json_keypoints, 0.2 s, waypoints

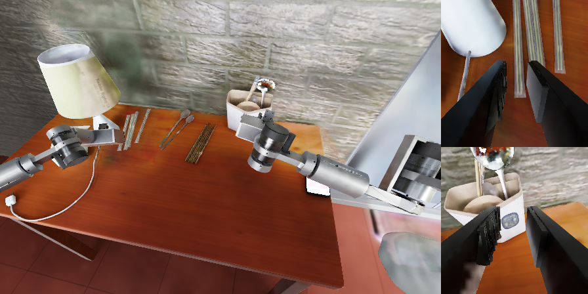R 723 -70 157, 92 -10 -38, -19 -96 -20, 28. L 682 488 44, 63 14 -76, 21 -98 0, 22. Base. Head 6 48. Camera 174 4 621, 66 9 -74, 11 -99 -2
{"right": {"points": [613.1, -57.8, 202.3, 727.9, -46.8, 161.3, 718.9, -93.2, 151.8]}, "left": {"points": [606.3, 470.8, 135.3, 686.4, 467.0, 43.6, 677.4, 508.2, 43.8]}, "base": [0.0, 0.0, 0.000], "head": [0.104, 0.836]}

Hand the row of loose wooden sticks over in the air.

{"right": {"points": [593.1, -37.8, 223.8, 696.0, -29.8, 158.2, 679.0, -72.0, 143.7]}, "left": {"points": [606.3, 470.9, 135.4, 686.3, 467.6, 43.7, 677.6, 508.0, 43.9]}, "head": [0.102, 0.836]}
